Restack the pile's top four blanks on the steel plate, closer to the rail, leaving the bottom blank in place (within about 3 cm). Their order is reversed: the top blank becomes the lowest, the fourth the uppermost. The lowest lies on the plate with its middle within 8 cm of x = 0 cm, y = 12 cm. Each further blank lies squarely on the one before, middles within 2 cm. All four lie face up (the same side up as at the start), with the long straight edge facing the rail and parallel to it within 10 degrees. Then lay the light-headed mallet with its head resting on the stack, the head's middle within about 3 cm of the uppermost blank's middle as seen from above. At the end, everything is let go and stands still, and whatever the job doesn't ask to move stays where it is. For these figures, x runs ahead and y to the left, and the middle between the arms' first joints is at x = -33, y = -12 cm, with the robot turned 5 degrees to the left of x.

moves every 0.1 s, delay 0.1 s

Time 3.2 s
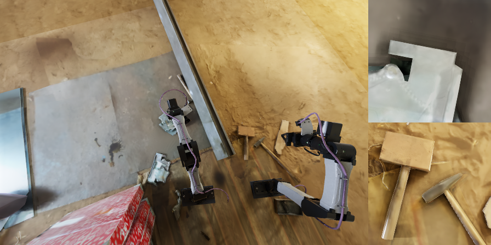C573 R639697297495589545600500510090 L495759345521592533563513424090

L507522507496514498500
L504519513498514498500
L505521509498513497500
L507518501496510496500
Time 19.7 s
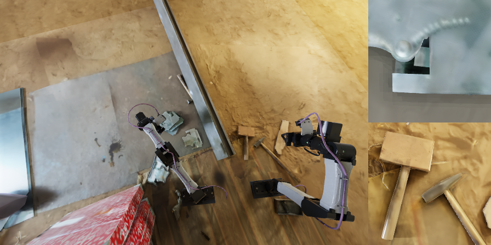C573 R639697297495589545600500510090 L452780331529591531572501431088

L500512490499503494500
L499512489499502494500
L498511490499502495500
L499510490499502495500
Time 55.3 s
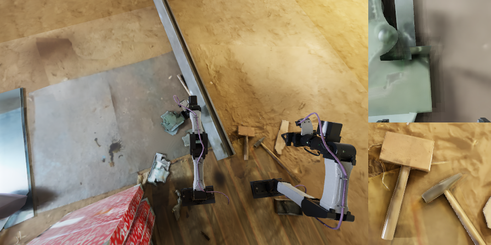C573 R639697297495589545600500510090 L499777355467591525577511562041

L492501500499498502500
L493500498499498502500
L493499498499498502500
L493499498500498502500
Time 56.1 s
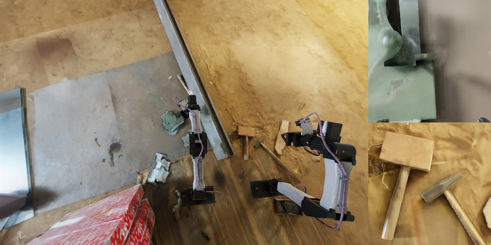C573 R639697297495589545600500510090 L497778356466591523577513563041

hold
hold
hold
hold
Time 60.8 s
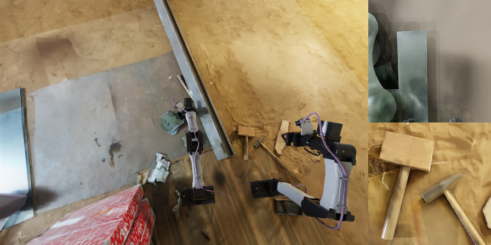C573 R639697297495589545600500510090 L489795359459589522574518565016

L508456488506483502490
L508461489507478504490
L511470486507475505490
L513478480505473505490
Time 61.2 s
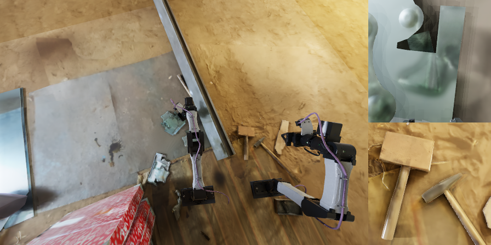C573 R639697297495589545600500510090 L490788354458589515563517576016

L513478478506472505490
L511477477506472506490
L509477476506471506490
L509475476506471506490
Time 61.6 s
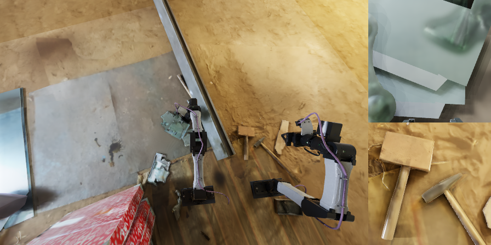C573 R639697297495589545600500510090 L495788347454589505542517589016

L510475476505471506490
L510475476505472506490
L511475477505472507490
L511479476505472507490
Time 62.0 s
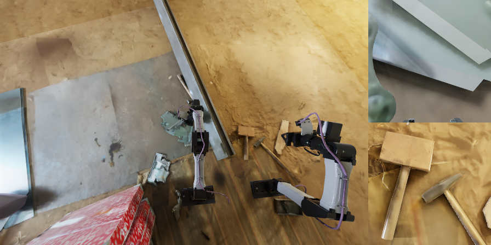C573 R639697297495589545600500510090 L499787339452588493515515598016

L512480475504472506490
L512483473503472506490
L512486473502472505490
L512489474501472504490
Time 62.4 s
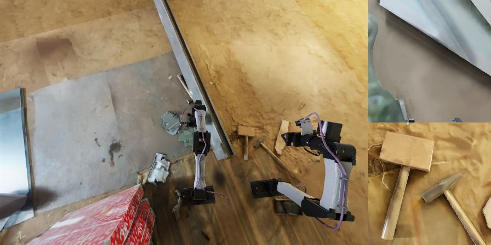C573 R639697297495589545600500510090 L502784333452586483487512598016

L511496479500479503490
L510505481498486503490
L509512482496492502490
L508512484496495502490
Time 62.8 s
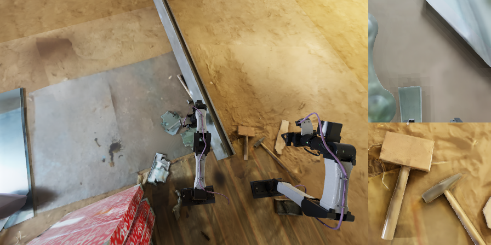C573 R639697297495589545600500510090 L504782331454586478466506594016

L507512486495498501490
L505512489495499501490
L505513492496500501490
L505514493496501501490
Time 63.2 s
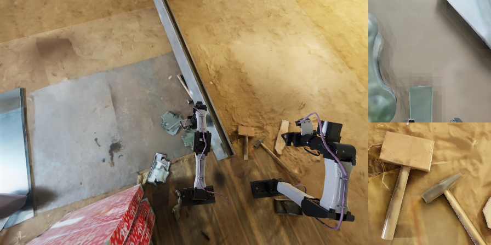C573 R639697297495589545600500510090 L504785328455586475463507592016

L505509495
L504505496
L504502497
L504502496
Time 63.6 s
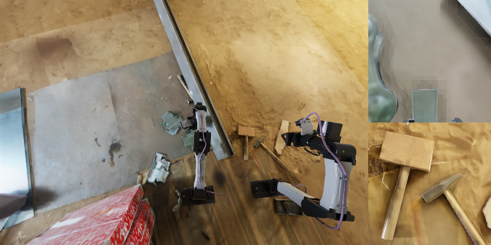C573 R639697297495589545600500510090 L504788328455585474462508592016

L505502496
L505502496
L504501495
L502501495
L500501495
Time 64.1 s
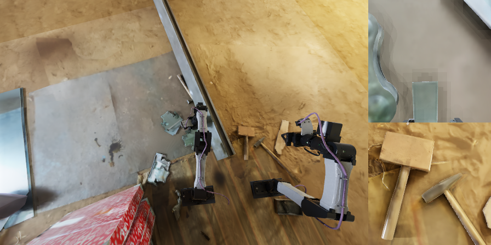C573 R639697297495589545600500510090 L506788328455585474463508593016

L498501496
L498500496
L498500496
L498500497
L498499499
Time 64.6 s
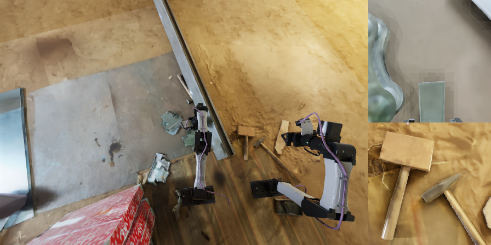C573 R639697297495589545600500510090 L506788327455585473464510593016

L498498500
L499499501
hold
L499499501
L499499502
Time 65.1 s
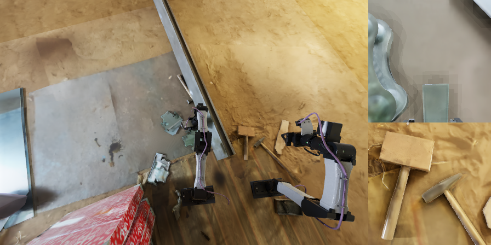C573 R639697297495589545600500510090 L506788326454585472464511593016

L499499502
L500499502
L500499502
L500499502
L500502502
L500506501
L500506500
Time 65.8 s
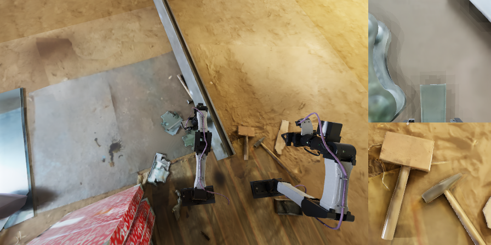C573 R639697297495589545600500510090 L506788327454584473464510593016

L500508500
L500509501
L500508501
L500510501
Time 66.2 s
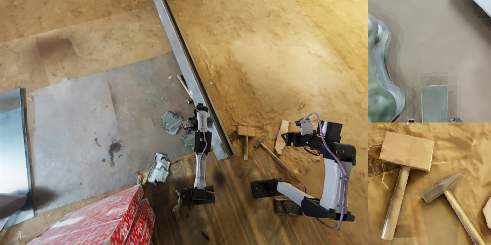C573 R639697297495589545600500510090 L506789326454584472464511593016

L500510501
L500510500
L500509500
L500506501
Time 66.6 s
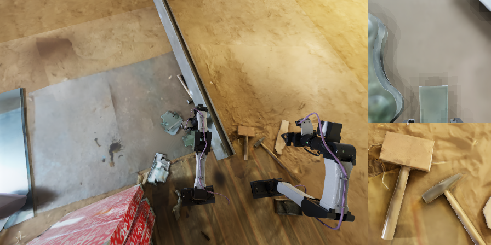C573 R639697297495589545600500510090 L506791326454584472464511593016

L500505500
L500505500
L500505500
L500504499501500500533
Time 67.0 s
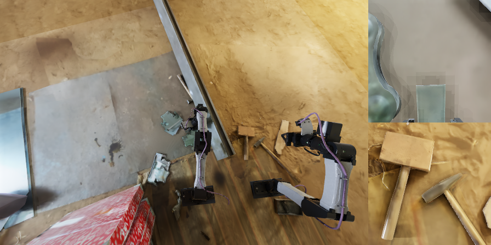C573 R639697297495589545600500510090 L506791327454585473464510593016

L500503499500500500533
L501501500501500500527
L501497505
L501497505
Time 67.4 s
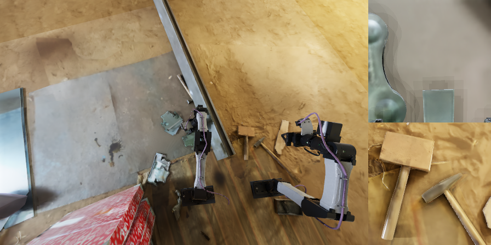C573 R639697297495589545600500510090 L506793326454584472464511593048

L500496503
L500496502
L500496502
L500496501
L500496501
L500496501
